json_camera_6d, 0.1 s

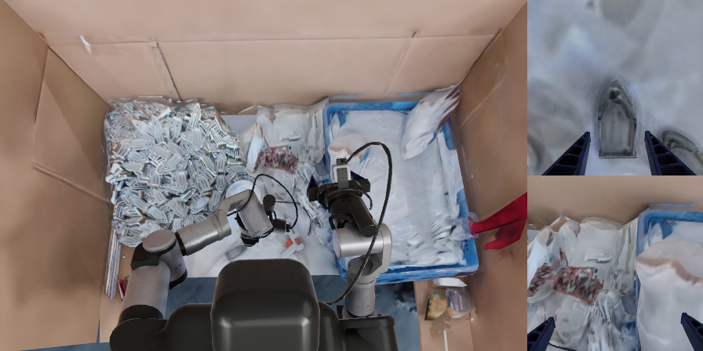R 192 -2 1148, -13 -58 81, 99 -16 5, 103. L -44 193 1361, 1 34 94, -8 94 -34, 47. Camera 1369, -1 -34 -94
{"right": {"position": [0.192, -0.002, 1.148], "rotation": [-0.099, -0.801, -0.590, 0.986, -0.159, 0.050], "gripper": 0.103}, "left": {"position": [-0.044, 0.193, 1.361], "rotation": [0.997, 0.073, -0.033, -0.080, 0.936, -0.342], "gripper": 0.047}}

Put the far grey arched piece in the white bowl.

{"right": {"position": [0.192, -0.002, 1.148], "rotation": [-0.099, -0.801, -0.590, 0.986, -0.159, 0.050], "gripper": 0.103}, "left": {"position": [-0.045, 0.195, 1.366], "rotation": [0.995, 0.090, -0.039, -0.097, 0.935, -0.341], "gripper": 0.048}}
